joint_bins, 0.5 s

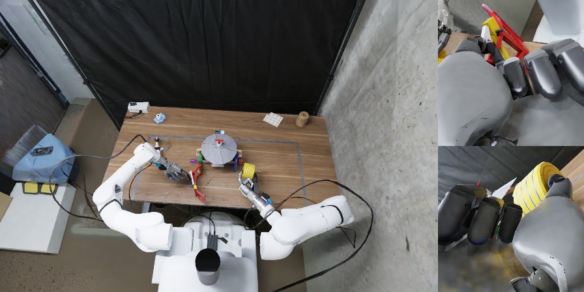R joints 26 -68 -155 -119 -162 -37 53, 433 -162 169, 96 -15 25, -14 -99 -7, 56, tips -79 -131 231, -76 -200 232, -31 -138 134, -12 -143 127, 7 -146 125. L joints 10 65 58 -97 -40 55 -63, 381 168 163, -63 -78 0, 0 -1 -100, 12, tips -48 159 217, -49 180 218, -18 147 127, 0 153 117, 17 159 112. Camera -125 -11 1378, 51 2 -86, 5 -100 1

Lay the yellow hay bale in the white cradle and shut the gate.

92 165 152 146 99 155 161 36 128 128 128 128 128 128 128 128 128 128 128 128 128 128 128 128 128 128 128 128 128 128 22 128 128 128 128 128 128 128 128 128 128 128 128 128 128 128
